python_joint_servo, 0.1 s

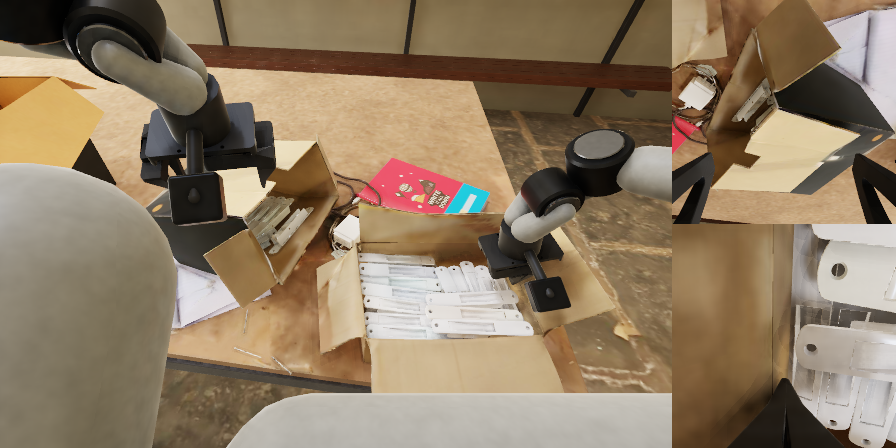R joints -52 64 -62 -111 -47 -51 -75, 400 -242 82, 2 -26 -96, -5 96 -26, 0. L joints -34 101 -4 -146 -5 -40 -74, 389 199 298, 25 4 -97, -17 99 0, 89. Torso joints 640. Base. Camera 65 62 553, 70 0 -71, 0 -100 0
right.servo_j([-0.906, 1.122, -1.076, -1.942, -0.820, -0.897, -1.309])
right.gripper.move(0.000)
left.servo_j([-0.585, 1.770, -0.076, -2.554, -0.087, -0.690, -1.292])
left.gripper.move(0.089)
torso.move(0.640)
base.move(0.000, 0.000, 0.000)

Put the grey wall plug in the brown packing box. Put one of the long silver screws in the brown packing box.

left.gripper.move(0.086)
